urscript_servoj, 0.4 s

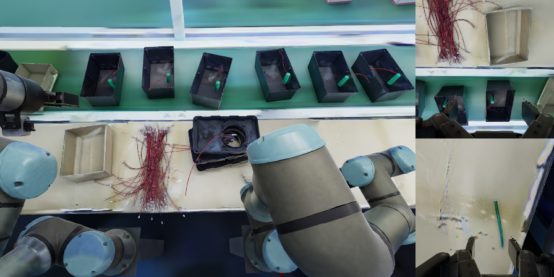R joints 15 -97 135 -112 -87 -174, 214 -508 73, -2 27 -96, -99 -16 -2, 48. L joints 74 -126 113 -103 -82 -14, 375 341 412, 45 2 -89, -1 100 1, 88. Camera 21 -46 929, 43 -2 -90, -2 -100 2
servoj([0.2575, -1.6985, 2.3523, -1.9544, -1.5196, -3.0382]) # right
rq_move(114) # right
servoj([1.2832, -2.1937, 1.9694, -1.8034, -1.4329, -0.2528]) # left
rq_move(0) # left

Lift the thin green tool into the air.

servoj([0.2467, -1.5862, 2.3877, -2.1147, -1.5951, -3.2243]) # right
rq_move(127) # right
